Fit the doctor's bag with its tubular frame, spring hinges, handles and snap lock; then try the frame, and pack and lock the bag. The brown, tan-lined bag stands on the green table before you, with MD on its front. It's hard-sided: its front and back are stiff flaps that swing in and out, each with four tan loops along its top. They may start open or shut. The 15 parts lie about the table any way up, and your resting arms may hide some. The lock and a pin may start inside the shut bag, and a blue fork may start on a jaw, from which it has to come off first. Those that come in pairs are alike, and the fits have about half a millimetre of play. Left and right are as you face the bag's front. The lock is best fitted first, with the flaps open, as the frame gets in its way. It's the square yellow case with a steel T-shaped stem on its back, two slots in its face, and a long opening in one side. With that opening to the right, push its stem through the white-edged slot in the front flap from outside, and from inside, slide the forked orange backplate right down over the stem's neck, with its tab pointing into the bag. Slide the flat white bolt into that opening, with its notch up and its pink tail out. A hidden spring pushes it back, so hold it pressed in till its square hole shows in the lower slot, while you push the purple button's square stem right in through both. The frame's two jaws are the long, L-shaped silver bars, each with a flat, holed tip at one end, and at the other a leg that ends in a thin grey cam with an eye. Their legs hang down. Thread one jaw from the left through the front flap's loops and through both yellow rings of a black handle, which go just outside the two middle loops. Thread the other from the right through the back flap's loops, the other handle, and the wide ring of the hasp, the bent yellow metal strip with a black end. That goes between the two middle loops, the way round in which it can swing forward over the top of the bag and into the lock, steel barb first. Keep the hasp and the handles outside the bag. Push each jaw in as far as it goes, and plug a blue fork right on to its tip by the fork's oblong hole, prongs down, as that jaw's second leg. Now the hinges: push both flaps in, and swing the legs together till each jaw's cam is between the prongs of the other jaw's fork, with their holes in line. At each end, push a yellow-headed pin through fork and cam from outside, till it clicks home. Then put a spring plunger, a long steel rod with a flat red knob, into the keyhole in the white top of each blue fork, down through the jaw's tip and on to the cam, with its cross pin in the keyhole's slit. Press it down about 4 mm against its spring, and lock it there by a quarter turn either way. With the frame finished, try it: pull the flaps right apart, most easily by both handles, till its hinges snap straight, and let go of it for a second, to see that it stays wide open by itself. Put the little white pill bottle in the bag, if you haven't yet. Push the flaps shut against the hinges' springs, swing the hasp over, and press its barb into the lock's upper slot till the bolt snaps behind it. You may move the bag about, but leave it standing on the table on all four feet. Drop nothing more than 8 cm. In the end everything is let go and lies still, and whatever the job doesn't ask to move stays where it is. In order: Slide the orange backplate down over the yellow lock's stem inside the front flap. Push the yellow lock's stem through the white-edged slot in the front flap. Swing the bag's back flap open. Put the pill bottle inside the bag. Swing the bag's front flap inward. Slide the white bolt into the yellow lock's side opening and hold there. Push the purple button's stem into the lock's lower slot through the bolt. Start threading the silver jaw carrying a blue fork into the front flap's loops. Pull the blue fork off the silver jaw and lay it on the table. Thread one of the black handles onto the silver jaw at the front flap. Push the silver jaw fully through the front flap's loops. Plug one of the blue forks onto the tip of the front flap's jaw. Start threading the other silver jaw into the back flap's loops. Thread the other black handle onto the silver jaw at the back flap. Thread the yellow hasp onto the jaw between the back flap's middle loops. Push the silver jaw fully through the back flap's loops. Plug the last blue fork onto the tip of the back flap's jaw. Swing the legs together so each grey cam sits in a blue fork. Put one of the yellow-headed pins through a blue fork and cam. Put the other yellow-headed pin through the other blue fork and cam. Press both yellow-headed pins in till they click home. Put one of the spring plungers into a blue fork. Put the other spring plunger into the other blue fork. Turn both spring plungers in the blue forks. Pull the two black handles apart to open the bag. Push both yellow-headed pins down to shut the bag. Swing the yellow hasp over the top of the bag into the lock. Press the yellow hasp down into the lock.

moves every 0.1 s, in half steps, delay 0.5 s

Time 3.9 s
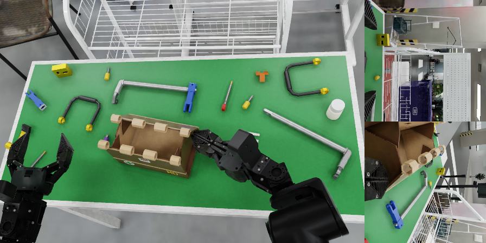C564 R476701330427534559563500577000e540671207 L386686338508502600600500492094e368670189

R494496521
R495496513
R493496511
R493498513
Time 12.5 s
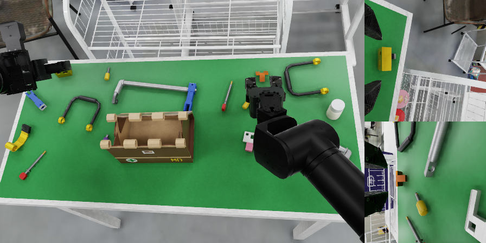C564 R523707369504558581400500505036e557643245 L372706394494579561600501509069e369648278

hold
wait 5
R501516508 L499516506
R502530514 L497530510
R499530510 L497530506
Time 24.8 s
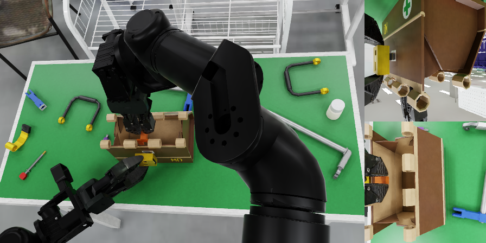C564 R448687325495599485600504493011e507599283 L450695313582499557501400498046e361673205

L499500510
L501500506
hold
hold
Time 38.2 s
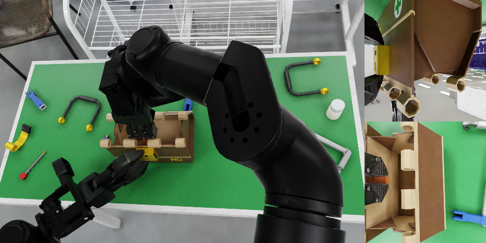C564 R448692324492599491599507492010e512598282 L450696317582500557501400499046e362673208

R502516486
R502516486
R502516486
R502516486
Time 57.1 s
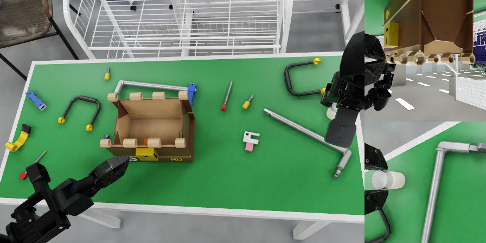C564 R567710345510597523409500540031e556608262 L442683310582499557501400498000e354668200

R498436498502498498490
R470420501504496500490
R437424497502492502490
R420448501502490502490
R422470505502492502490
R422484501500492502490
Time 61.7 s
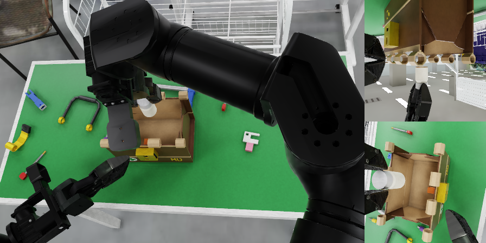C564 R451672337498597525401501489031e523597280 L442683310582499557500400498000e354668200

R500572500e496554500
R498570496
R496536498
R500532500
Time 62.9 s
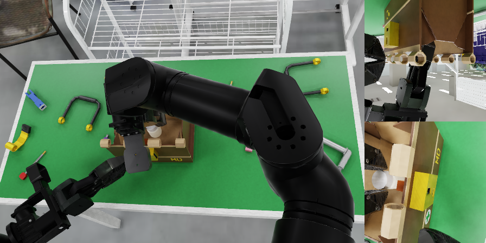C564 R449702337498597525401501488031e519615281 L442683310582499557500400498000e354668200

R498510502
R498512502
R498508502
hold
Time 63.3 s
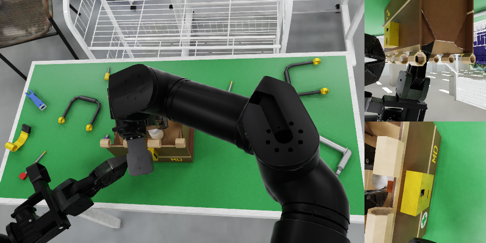C564 R450706336498597525401501488031e518618281 L442683310582499557500400498000e354668200

hold
hold
R500500502500500500514
R500500500500500500510
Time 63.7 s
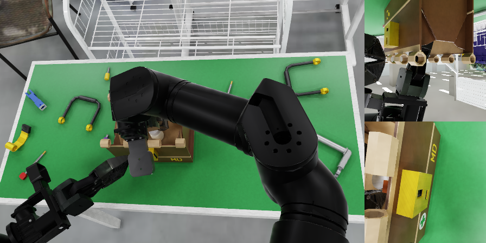C564 R449707337498597525401501488031e518619281 L442683310582499557500400498000e354668200

R500500500500500500509
hold
hold
hold
R500470500
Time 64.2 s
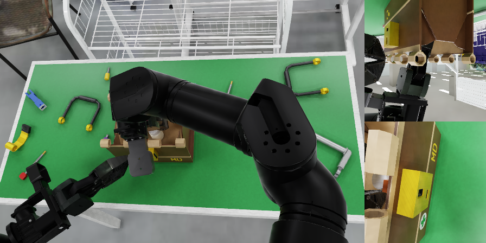C564 R449707337498597525401501488038e518619281 L442683310582499557500400498000e354668200

R500440500
R496438504
R496438504
R498432500
R496438504
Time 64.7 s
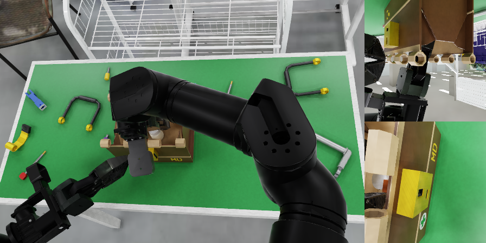C564 R450706336499597525401502488040e518617281 L442683310582499557500400498000e354668200

R498438502e510486499
R500432500e510484499
R494440503
R521456492506504501500
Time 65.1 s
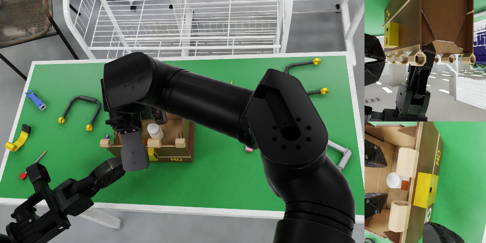C564 R449694337499597525401501489040e520613281 L442683310582499557500400498000e354668200

R550466478512508501500
R542474481510506501500
R537492476510504501500 L502500516
R551506474514508500500 L504502534
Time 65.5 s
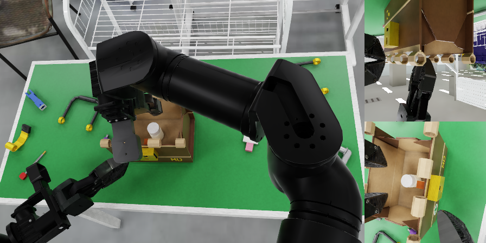C564 R449683337498597525401501489040e522610281 L442683310582499557500400498000e354668200

R562514465514510500500 L505500544
R558516459512510499500 L505502542
R560520459512510499500 L505504542
R558522459512508499500e561534451 L501506544
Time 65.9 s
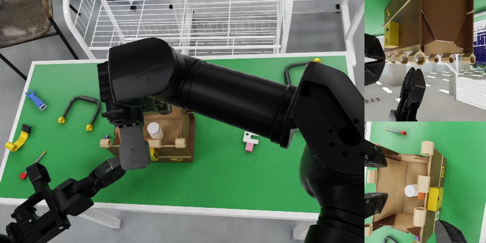C564 R458677334500595532400502494040e534609276 L442683311582499557500400498000e354668201

R557524457512508499500e556536447 L501510544
R554524460512510501500 L501514544
R557534453508510499500 L501514544
R555536468510510501500 L499510528
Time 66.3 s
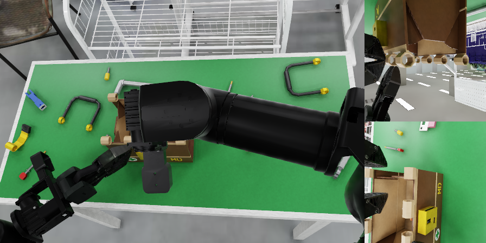C564 R470680329503591541400502502040e546612270 L443684318582499557500400498000e355670207

R556542477512508501500 L500504514
R556546479510508499500 L499500508
R555550488508510499500 L499500508
R552552498510510499500 L499500506
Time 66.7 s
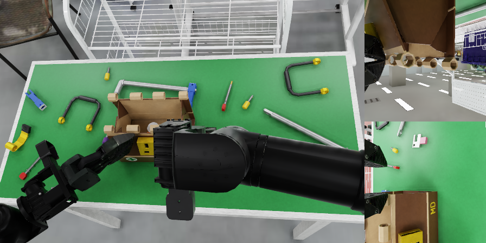C564 R484685321508586550401503511040e558619258 L444686327582499557500400498000e357672215

R550550500508508499500 L499500506
R532534496504506500500 L499500506
R526526501504506500500 L497500506
R525526503504504500500 L497500506
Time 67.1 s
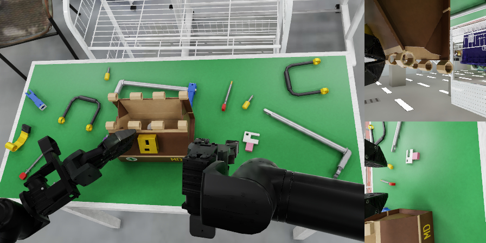C564 R495693319511581558401502517040e565622249 L444687328583499557500400498000e358672217

R529528503504504500500 L497500506
R523520503 L496500504
R520518500502504500500 L497500506
R516512502e501512488 L496500504
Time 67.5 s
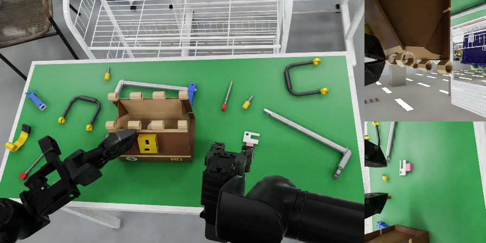C564 R502700319514578561402501521040e567625243 L444687328583499556500400498000e358672217

R512512501502502500500 L496500504
R513508505 L496500504
R512510503502504500500 L496500504
R515508504 L496500504
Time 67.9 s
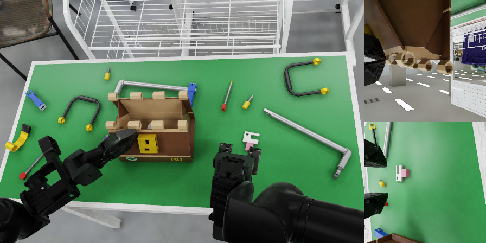C564 R506705320516576563403500524040e568627241 L444687328583499556500400498000e358672218

R508506501 L498500504
L498500504
L498500504
hold
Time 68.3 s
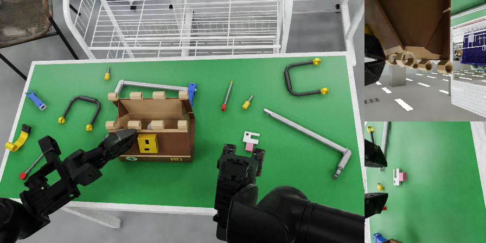C564 R509707320517575564403500525040e568628239 L444687328583499556500400498000e358672218

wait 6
R501518506 L492480481501502508527
R504536514 L485460461500502516527
R506546513 L482472462501504526523
R508544515502502500500 L481502474502506534509
R503534512 L476512483500506538500
R501524506 L476514481501504540500
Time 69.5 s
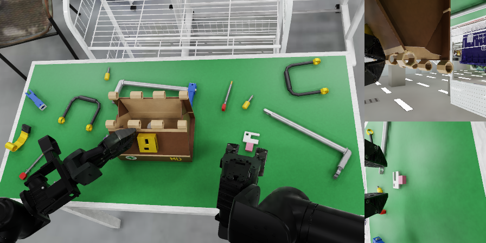C564 R510709321517575564403500526040e568629239 L443686328582502557503400499004e356672217

R500510504 L477512478500506538500
L477514476500506538500
R498500500500500500460 L477514478500506538500
R498498502500500500460 L479514478500506538500
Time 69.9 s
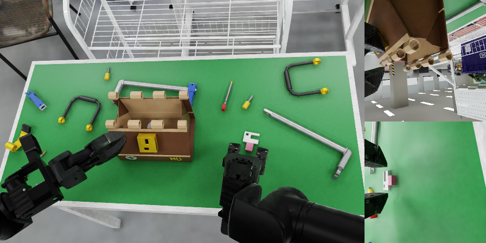C564 R511717324518575564403500526040e566632241 L437685324580521556526404499026e349667214

R498498502500500500468 L478514484500506538500
R498500500500500500484 L479512490501508540500
R498500500500500500484 L483514494500508538500
R498498500500500500484 L483514496500508538500
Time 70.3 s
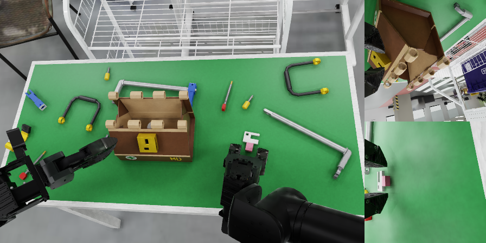C564 R511718324518575564404500526033e566633241 L431689321572543554553415498027e342662216

L484516500501508540500
L485514506500508538500
L485514510500508538500
L481518512499508540500
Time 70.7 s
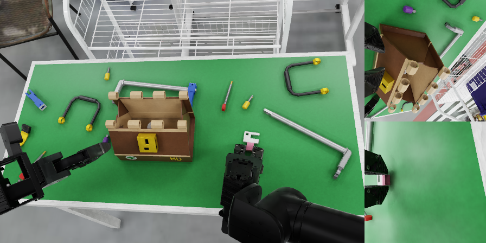C564 R511718324518575564404500526017e565633241 L424692321557562553575434497027e338658222

L482518516499508540500
L482518520498506538500
L484518520498506538500
L484518522498508538500
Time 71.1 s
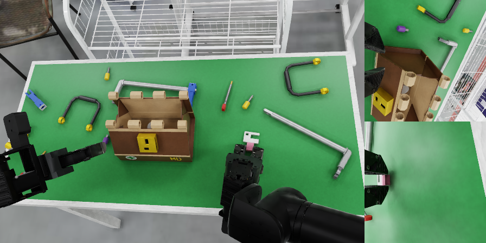C564 R511718324518575564404500526017e565633241 L420695323541575552589455496027e337656231

L493512511499506522500e507484541
L503518506499504508500e494482521
L500526502501504506500
L502528502498504504500
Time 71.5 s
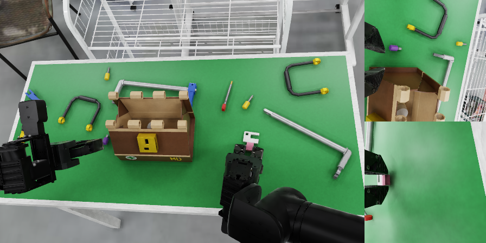C564 R511718324518575564404500526017e565633241 L413699328515585551599486494027e341655244

L502524500
L502520500498504502500
L502518498
L504518498498504504500e497490508
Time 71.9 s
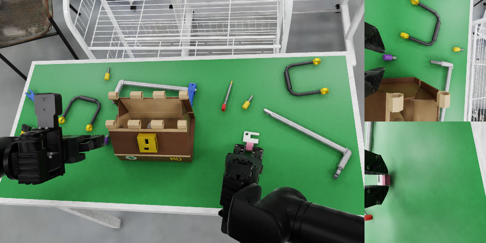C564 R511718324518575564404500526017e565633241 L412702332507586551600497492027e343653251

L502518498e495488511
L502516498
L502510496
L503506494
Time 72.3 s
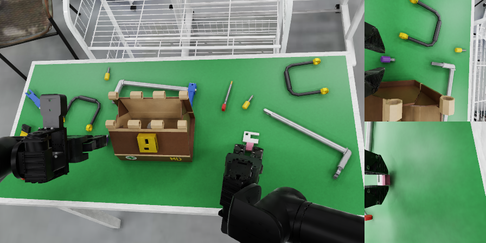C564 R511718324518575564404500526017e565633241 L411706333506586551600498492027e343653252

L503504494
L503504494
L503504494
L503504494
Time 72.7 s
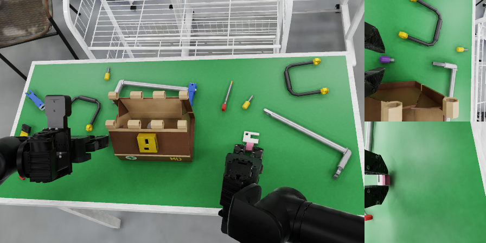C564 R511718324518575564404500526017e565633241 L411708334505586550600500491027e343652253

L503504494
L503504494
L502502496
L502502496
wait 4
L500518504500502502500
L499532508500504502500
L499528506
L499522506498502500500
L501522506
L499520506500502500500
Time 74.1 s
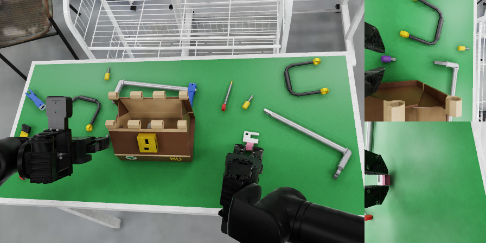C564 R511718324518575564404500526017e565633241 L412709333505586551599500490027e343652253

L498516504
L498516502
L500510502500502500500
L500510502
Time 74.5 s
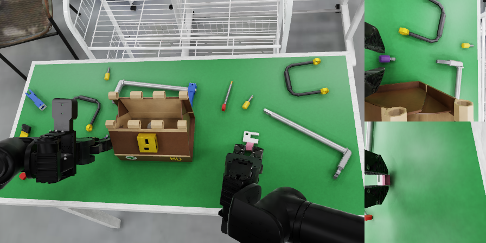C564 R511718324518575564404500526017e565633241 L412715335506587550599500488027e344653253

L498512504
L496512502498502502500
L500508500
hold
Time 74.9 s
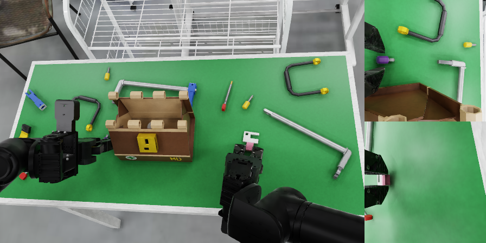C564 R511718324518575564404500526017e565633241 L412717335507586550599500487027e344654253

L502498504500500500474
L500498504500500500474
L500498502500498500481
L500500500500498500488
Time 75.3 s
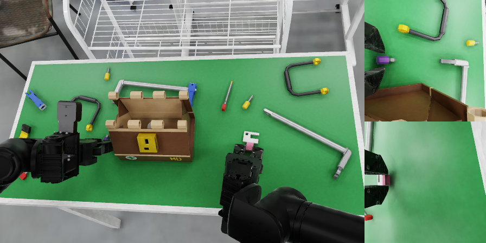C564 R511718324518575564404500526017e565633241 L411719335507587549599501485027e345654253

L500500502502500500488
L500500502502500500488
hold
hold
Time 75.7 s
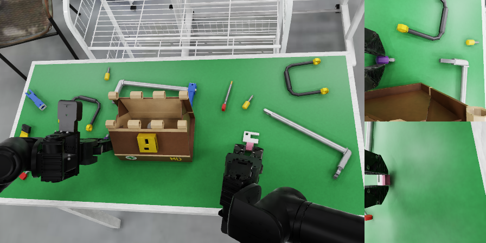C564 R511718324518575564404500526017e565633241 L411719336507587549599501485013e345654253

hold
hold
R497472494 L500468496500496498490
R494442487498500500490 L499440490498494498490
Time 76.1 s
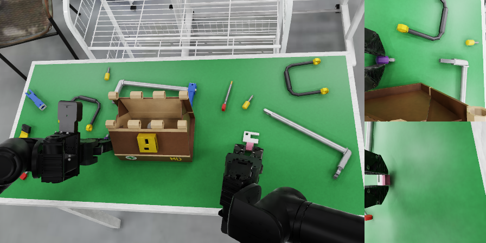C564 R511718324518575564404500526017e566632241 L411719336507587550599501485013e345654253

R486430483504492498490 L497416490502492500490
R478434482509484493490 L497408488504492500490
R478464484509478489490 L502412486502496496490
R477486495511476487490 L503418490502498496490
R485500496509480487490 L502436496502498496490e478460515
R481500494509476487490 L513462486498492484490e470464497
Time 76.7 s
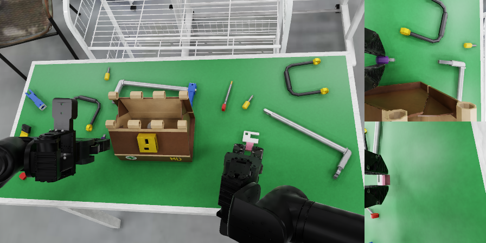C564 R510709322517574565403501525017e567630240 L411710333505587548599500489013e343652254

R475498497510472485490 L521480475495488472490
R475498497512470483490 L526494465492486467490
R473498497512468483490 L523498469492486467490
R475498495512468483490e505504487 L524500467492486467490e469484457
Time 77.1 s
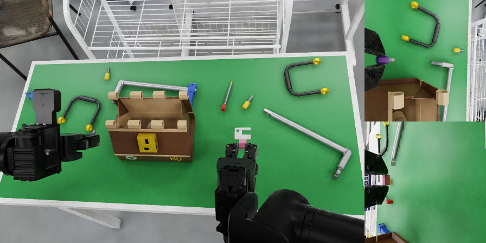C564 R506704321513568573401509510017e569628238 L411695330506587549600497492013e340648253

R479498494514470482490e504504485 L523500469492484467490e469482455
R483498494512470483490 L522500467492486467490
R485500492512470483490 L522502467492486467490
R489496491514470482490 L523502473492486467490
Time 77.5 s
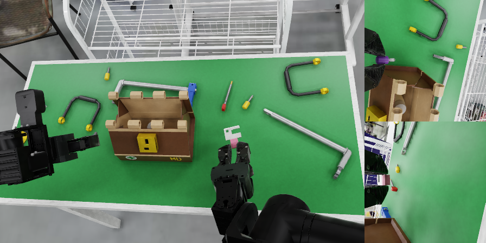C564 R500702321504559580403520489017e569627238 L417692324521586546597475502013e334644248

R488500487512470483490 L525502475490486467490
R491500489512470483490 L522500479490484467490
R489498489512470483490 L522500483492484467490
R488500487512470483490 L522502485492486467490
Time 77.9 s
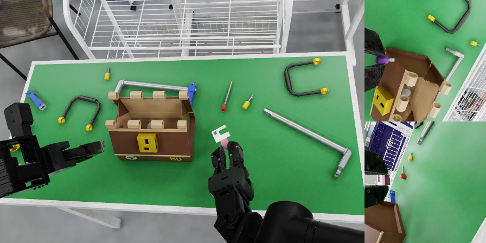C564 R496701321493552585410533473017e570627236 L421692319535582545588455513013e329642241

R486498485512470483490 L525502487490486467490
R486500485512470481490 L525500491490484467490e511528458
R483498488512470483490 L526500495492484467490e515532458
R481500488512470483490 L524502495492484465490
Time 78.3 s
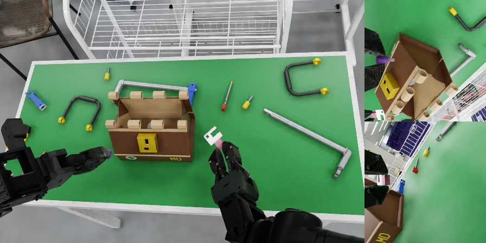C564 R492699319478543587424549457017e572625233 L427692315552573545570434526013e327642232

R481500488514472482490 L522502496490484465490
R475498493514470482490e501502494 L521502494490484467490
R471500495512470483490e500500500 L521502494492484467490
R467496508514472482490 L523502491492486467490
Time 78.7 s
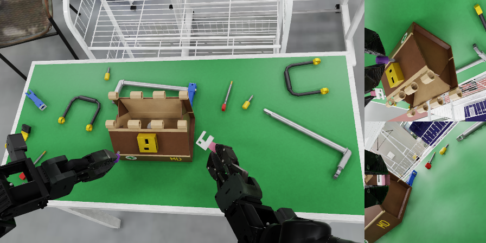C564 R489698318465539585441561448017e574623230 L432691313563563546552422535013e328645225

R457496511514470482490 L523504491490486467490
R457496513512472484490 L519510504493490477490
R465500514509476487490 L510518517495494489490
R471500513507480489490 L507514523497498494490
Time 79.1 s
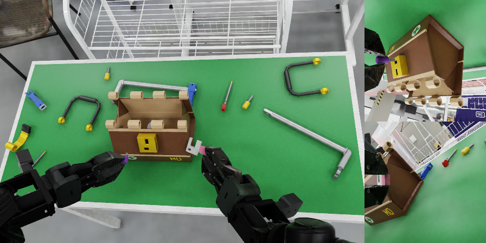C564 R482697316450535579464575444017e574622231 L438690311572546551523414545013e332651216

R485502508505490493490e490480533 L506506513
R488504501e488480536 L501502506e508508497
R486506498500496496490 Le507506493
R484504500
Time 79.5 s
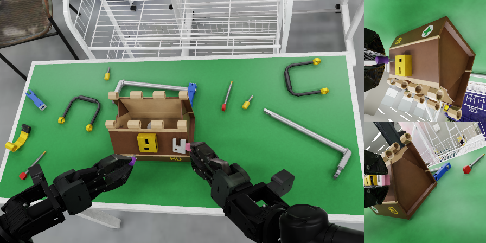C564 R475696318440535572482582446017e572622235 L442692311575537555506414550013e336655212

R486502500
R486502502500498500490e487484530
R484500502502496500490e484478536
R488504501
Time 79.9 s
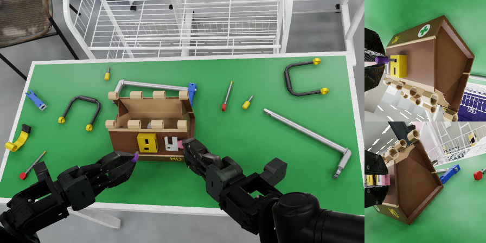C564 R470695320436535569489584447016e570619242 L442693314576536555504414551013e338658213

R496506498
R500504498
R502504498e495490511
R502504498e495490511
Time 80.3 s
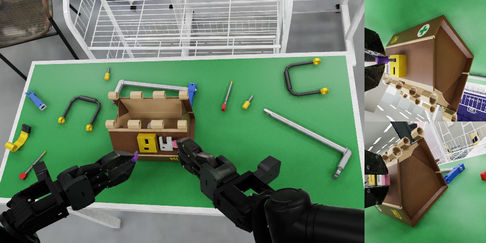C564 R467695320435535568490585448016e568618245 L442693314576536555504414551013e338658212

R502504498
R502504498
R502504498
R502504498
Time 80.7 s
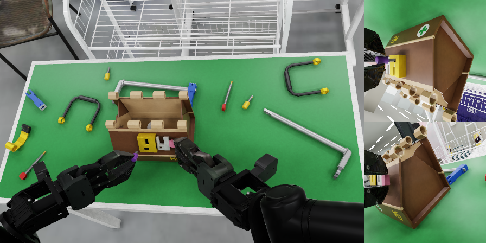C564 R466695321435535568491585448016e566616248 L442693314576536555504414551013e338658212

R502504498
R502502498
R500502498
R500502498
hold
R500502496500502498490 L499502506502496500490
R500500496 L495506513
R496500496 L497508512
R494500501e485482524 L502506514
R492500501e481478530 L506506513
R496500500 L503504510
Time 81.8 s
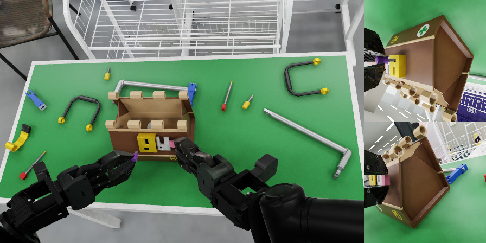C564 R466695321436535568492585448016e566615250 L442693314575536556504413550013e339658213

R496502498 L504502504
R492502501 L506500499
R492502501e488492516 L504500500
R496500500e491492513
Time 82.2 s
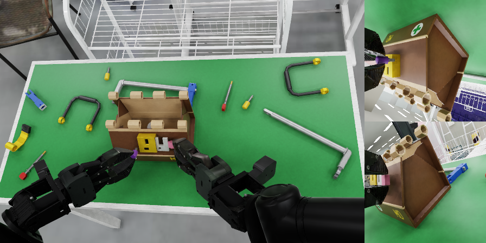C564 R464695320436535568491585448016e564614252 L442695317574536556504413550013e340659213

hold
hold
hold
R494502499
